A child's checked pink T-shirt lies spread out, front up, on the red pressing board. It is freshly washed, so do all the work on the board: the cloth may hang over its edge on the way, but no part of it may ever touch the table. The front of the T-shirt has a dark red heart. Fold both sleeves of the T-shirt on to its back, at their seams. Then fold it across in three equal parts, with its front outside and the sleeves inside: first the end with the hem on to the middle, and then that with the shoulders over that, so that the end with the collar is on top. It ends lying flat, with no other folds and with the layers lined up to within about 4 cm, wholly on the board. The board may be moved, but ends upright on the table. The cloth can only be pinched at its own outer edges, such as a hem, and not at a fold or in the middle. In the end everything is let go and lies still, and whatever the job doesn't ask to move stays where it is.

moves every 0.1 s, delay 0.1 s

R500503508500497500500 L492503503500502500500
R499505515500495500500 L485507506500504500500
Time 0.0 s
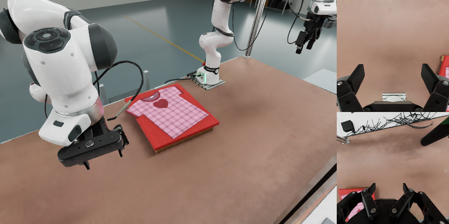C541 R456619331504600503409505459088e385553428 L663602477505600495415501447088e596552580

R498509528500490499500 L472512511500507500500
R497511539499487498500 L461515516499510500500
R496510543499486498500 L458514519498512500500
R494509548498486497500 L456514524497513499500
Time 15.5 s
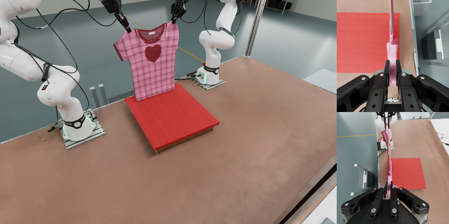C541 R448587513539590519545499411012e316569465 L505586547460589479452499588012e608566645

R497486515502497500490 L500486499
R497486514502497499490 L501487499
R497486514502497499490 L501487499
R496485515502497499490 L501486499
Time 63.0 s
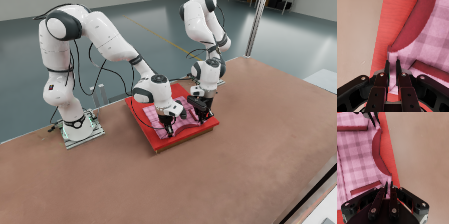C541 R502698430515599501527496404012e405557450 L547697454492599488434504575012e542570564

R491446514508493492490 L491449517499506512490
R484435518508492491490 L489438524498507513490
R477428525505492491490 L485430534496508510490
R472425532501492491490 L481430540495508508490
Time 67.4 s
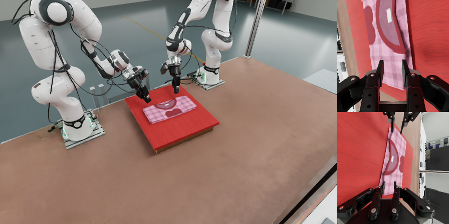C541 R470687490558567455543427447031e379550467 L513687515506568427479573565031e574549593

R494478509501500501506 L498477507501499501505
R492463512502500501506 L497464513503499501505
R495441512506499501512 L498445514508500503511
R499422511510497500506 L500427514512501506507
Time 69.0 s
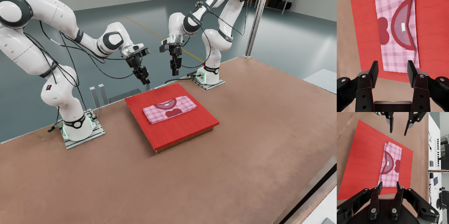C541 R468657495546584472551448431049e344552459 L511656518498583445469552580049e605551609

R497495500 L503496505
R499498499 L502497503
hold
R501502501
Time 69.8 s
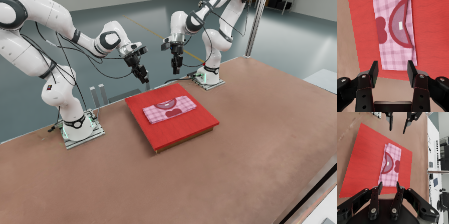C541 R467655495548583473552448432049e341553457 L512655520496584446470551581049e609553610

R502502502 L498501498
R502502502 L498501498
R502502502 L498501498
R502502502 L498501498
R502502502 L498501498
R502501501 L498501498
R502500501 L498501498
R502499501 L498501499
L498501499
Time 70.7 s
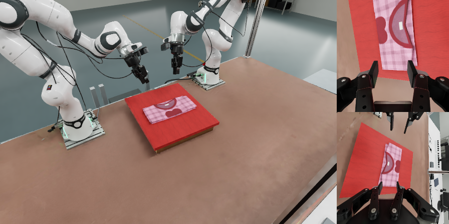C541 R467656495548584474552449431049e341553458 L512655519496584446470551581049e608552610

hold
hold
hold
hold
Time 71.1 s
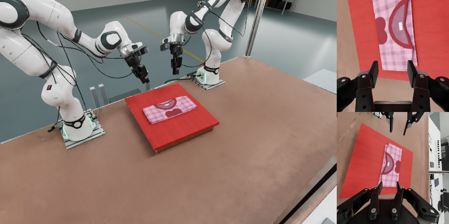C541 R467656496548584474552449431049e342553458 L511655519497584446470551581049e607552609

hold
hold
hold
hold
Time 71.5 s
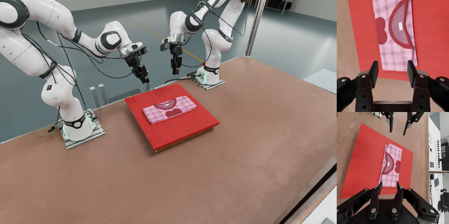C541 R467656496548584474552449431049e342553458 L511655519497584446470551581049e607552609

done
